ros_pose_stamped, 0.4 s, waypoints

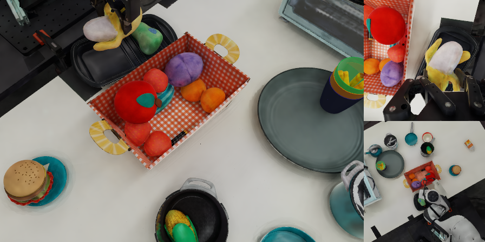R 342 -22 151, 2 0 -100, -100 -10 -2, 59. Camera 727 -265 563, -30 35 -88, 75 66 1
pose: {position: {x: 0.3417, y: -0.0216, z: 0.1513}, orientation: {x: -0.741, y: 0.672, z: -0.006, w: 0.007}}
gripper: {position: 0.0587}

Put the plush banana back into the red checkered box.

pose: {position: {x: 0.5077, y: -0.0315, z: 0.1650}, orientation: {x: -0.800, y: 0.600, z: 0.000, w: -0.002}}
gripper: {position: 0.0191}
